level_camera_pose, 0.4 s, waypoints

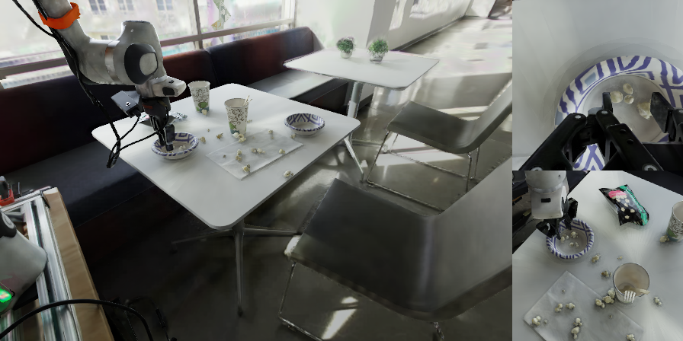R -290 424 730, 0 100 0, -62 0 78, 44. Camera 463, -1 59 81, 100 1 0
R427606433500600500438500578044

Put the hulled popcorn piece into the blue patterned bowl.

R436593440500600499449500586043
